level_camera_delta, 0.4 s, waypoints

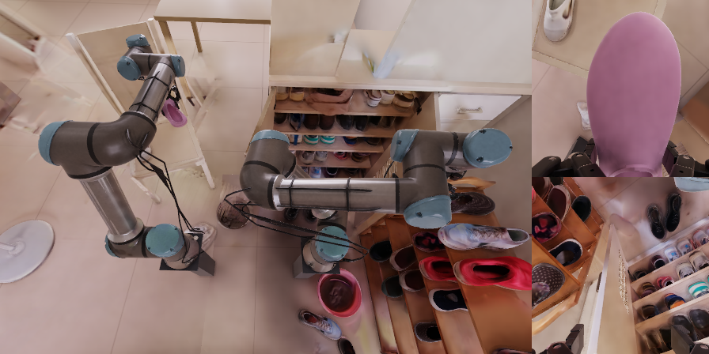R 527 624 393, 28 87 41, -82 0 58, 87. L -439 821 813, 12 98 -18, 80 1 60, 70. Camera 860, 2 87 48, 100 -2 0

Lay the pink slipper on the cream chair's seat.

R609561387506573482501 L380613552500520500459
